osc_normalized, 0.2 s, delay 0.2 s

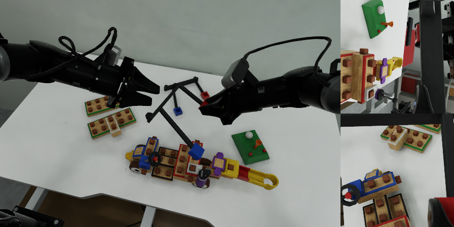R 349 -48 224, 9 80 -60, 94 -27 -21, 26. L 308 83 284, 19 -88 -44, 10 -43 90, 38. Camera 21 -22 643, 56 12 -82, 21 -98 0

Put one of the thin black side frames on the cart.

[-0.002, -0.001, 0.000, 0.000, 0.000, 0.000, 1.00, 0.002, -0.001, 0.000, 0.000, 0.000, 0.000, 0.23]
